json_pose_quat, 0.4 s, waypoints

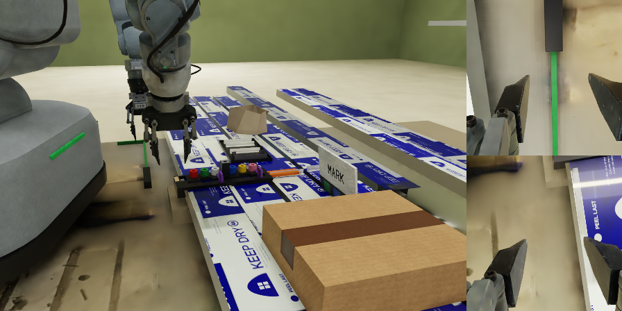R 266 -77 206, -6 36 -93, 99 17 0, 47. L 104 363 108, 4 -16 -99, -97 -24 0, 49. Camera 379 -722 448, 1 94 -34, 100 -1 0
{"right": {"position": [0.266, -0.077, 0.206], "rotation": [0.145, -0.634, -0.750, -0.121], "gripper": 0.047}, "left": {"position": [0.104, 0.363, 0.108], "rotation": [0.051, 0.785, -0.613, 0.067], "gripper": 0.049}}

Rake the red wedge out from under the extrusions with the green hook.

{"right": {"rotation": [0.145, -0.634, -0.750, -0.120], "gripper": 0.048}, "left": {"position": [0.112, 0.330, 0.022], "rotation": [0.051, 0.785, -0.613, 0.068], "gripper": 0.050}}
